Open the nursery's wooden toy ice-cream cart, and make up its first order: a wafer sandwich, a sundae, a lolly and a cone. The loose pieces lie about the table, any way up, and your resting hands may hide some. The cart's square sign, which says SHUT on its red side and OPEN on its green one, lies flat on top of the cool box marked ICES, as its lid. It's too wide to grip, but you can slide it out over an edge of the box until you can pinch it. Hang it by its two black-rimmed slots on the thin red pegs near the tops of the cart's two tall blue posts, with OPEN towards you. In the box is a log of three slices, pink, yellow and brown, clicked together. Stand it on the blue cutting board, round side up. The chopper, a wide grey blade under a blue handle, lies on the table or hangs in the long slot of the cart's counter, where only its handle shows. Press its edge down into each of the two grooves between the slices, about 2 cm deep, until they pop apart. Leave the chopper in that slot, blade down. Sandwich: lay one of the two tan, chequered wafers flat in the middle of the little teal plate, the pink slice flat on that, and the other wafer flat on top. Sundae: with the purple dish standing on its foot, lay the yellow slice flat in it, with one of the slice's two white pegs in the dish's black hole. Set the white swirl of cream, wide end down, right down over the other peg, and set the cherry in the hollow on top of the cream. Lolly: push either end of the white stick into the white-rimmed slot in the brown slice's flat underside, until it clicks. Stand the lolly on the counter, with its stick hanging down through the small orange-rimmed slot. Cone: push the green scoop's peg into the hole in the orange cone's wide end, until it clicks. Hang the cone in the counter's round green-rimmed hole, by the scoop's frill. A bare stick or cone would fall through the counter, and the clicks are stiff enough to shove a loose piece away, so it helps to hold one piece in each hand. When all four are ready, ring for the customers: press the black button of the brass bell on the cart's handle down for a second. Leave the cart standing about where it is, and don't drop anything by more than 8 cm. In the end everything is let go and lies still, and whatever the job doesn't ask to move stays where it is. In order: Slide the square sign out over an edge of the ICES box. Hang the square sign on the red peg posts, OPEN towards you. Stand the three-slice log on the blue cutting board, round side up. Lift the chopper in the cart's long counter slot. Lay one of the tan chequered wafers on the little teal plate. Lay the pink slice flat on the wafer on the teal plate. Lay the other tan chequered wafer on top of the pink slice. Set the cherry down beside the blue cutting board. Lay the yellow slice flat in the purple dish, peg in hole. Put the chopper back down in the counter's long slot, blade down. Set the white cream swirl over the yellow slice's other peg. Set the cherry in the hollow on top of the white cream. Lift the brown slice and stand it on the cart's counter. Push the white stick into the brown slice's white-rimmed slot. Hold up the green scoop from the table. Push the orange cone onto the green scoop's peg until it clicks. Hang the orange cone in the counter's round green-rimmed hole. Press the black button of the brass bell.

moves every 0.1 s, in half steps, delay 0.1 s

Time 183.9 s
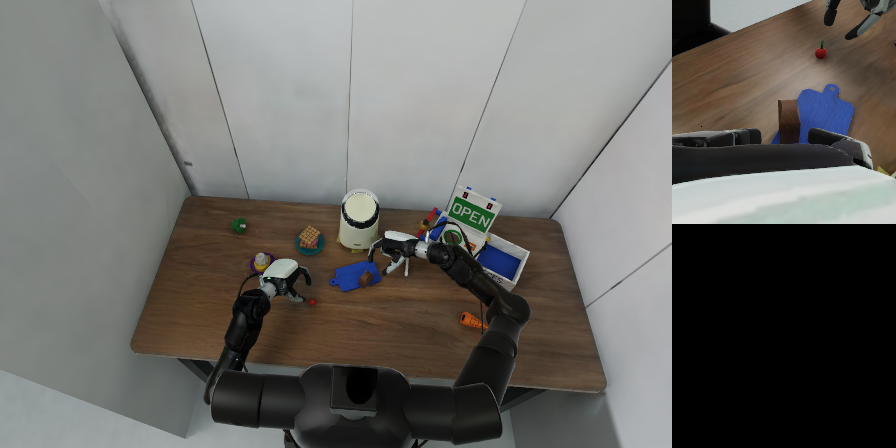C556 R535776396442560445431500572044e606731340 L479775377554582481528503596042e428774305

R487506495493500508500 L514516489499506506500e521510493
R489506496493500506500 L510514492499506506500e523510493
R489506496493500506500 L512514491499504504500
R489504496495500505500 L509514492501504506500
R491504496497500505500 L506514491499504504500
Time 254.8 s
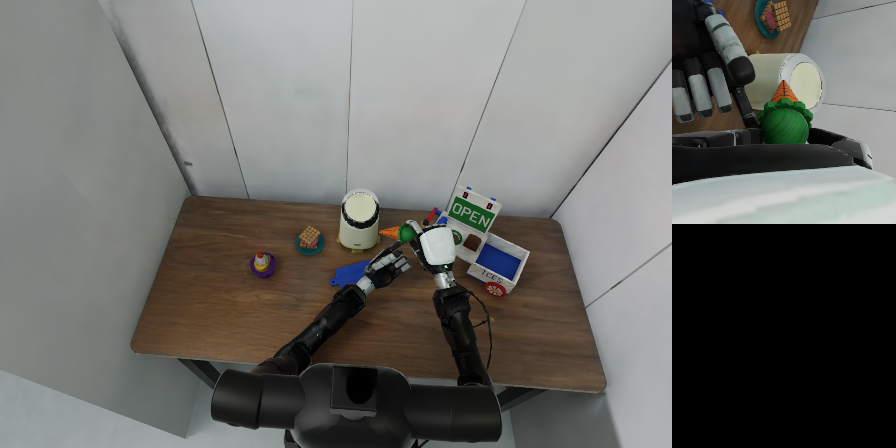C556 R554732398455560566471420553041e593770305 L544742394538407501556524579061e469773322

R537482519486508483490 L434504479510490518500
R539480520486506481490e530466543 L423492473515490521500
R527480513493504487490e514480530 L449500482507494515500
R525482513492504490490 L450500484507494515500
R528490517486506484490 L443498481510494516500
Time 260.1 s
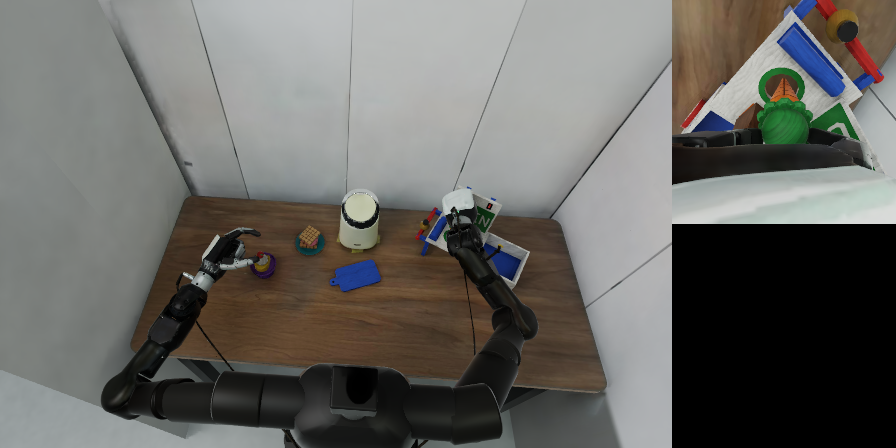C556 R596748419533594508479499598041e611734335 L445725385598480500498493600061e386736294

R499544496
R499538496
R500530498e485530489
R498526498e484528491
R495524497
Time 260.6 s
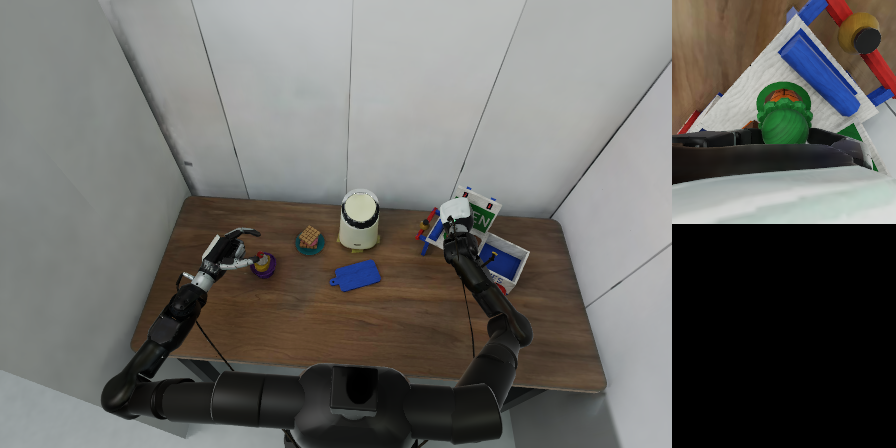C556 R596757418534594507479500598041e609740332 L445725385598480500498494600061e386736294

R498522498
R498522498
R498522498
R498520498
R498516498e486520493
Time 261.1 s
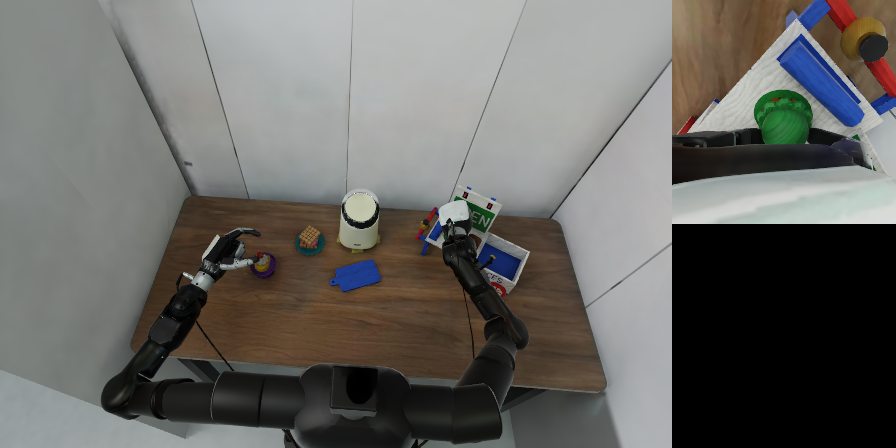C556 R596760418533594507479500598041e608742331 L445725385598480500498493600061e386736294

R498510498500498500522e489518494
R496508499498498502522
R500504498498500500517
R498504498498500500505
R495506497
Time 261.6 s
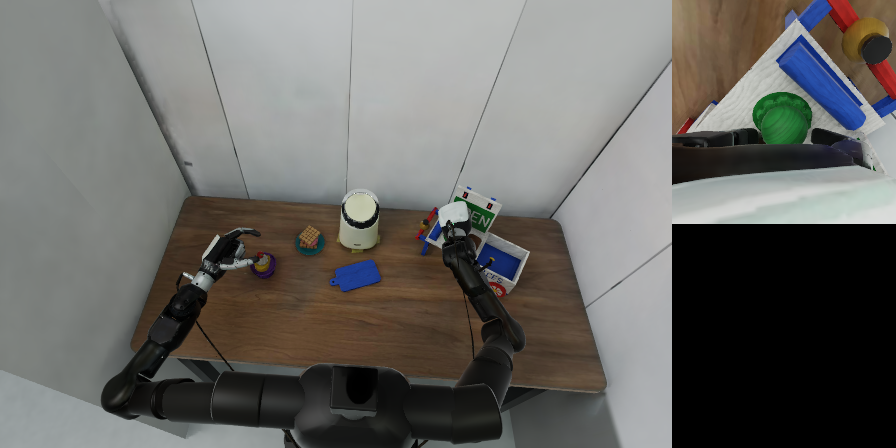C556 R596762418533594508479500598049e606744331 L445725385598480500498493600062e386736294

R498504498
hold
hold
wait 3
R487470499502498500500
R475440497
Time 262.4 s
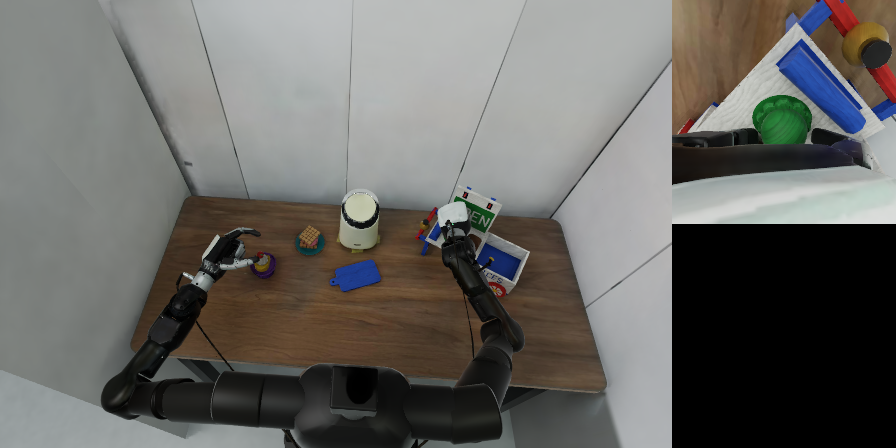C556 R595762418533594506479501598050e606744331 L445725385598480500498493600062e386736294

R454438516506488509463
R436446536510480518463
R452466533509484514483
R458486533506486511496
R458500533504486511494
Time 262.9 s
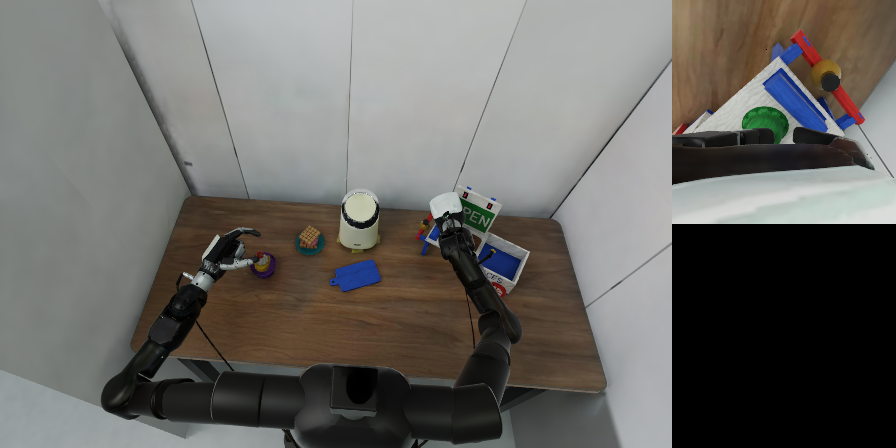C556 R586753422524596512470496595015e604741335 L445725385598480500498493600062e386736294

R460504531502488512500
R469502525502490510500
R476502521504492507491
R481504518503494505491
R483506516501496504500
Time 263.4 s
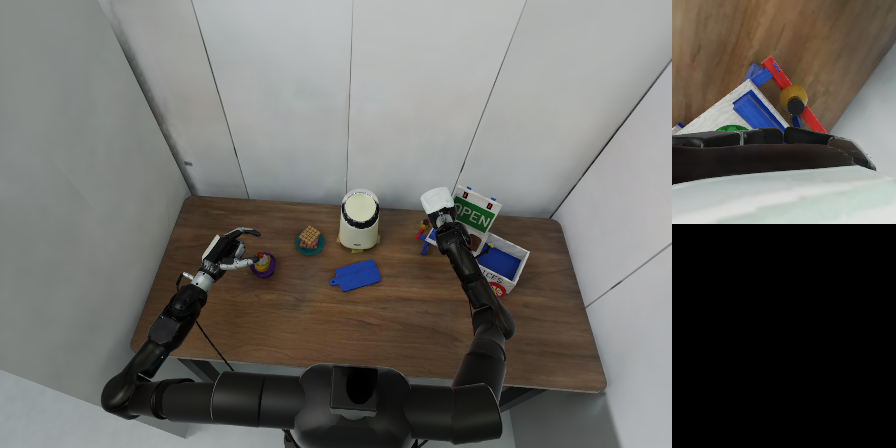C556 R578755428515598516462491592000e601741338 L445725385598480500498493600062e386736294

R486504513501496504500
R486500511503496503500
R486502511503496503500
R486502511
R488502511500496502500
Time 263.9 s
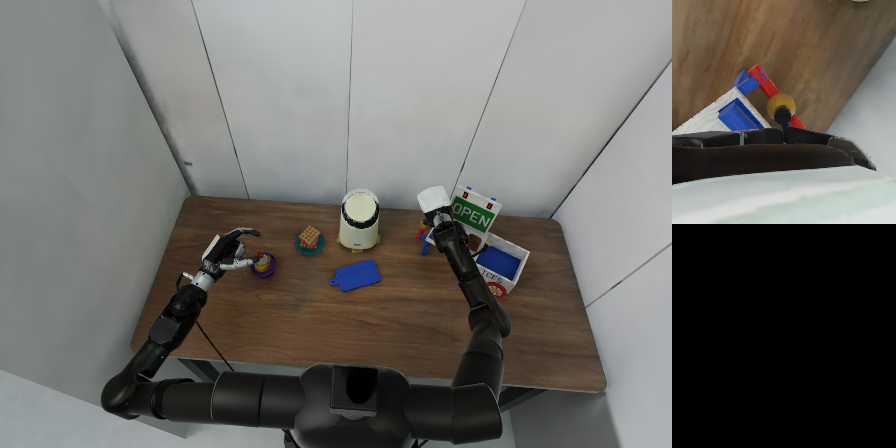C556 R576757430513598517460490591000e599742339 L445725385598480500498493600062e386736294

R491498508
R495496505
R497496503
R496496501
R496496501
